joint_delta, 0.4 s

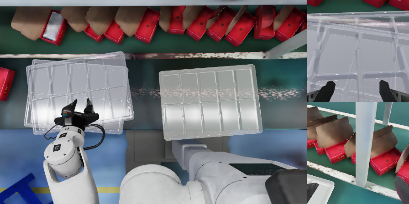R joints -130 -64 166 -129 15 49 82, 257 -401 353, 75 32 -57, 38 -93 -2, 82. L joints 150 -72 -133 -119 -32 29 -21, 223 465 119, 70 9 -71, 12 -99 0, 50. Camera 156 194 870, 8 0 -100, -1 -100 0

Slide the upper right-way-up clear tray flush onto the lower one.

L493486513513507488514499
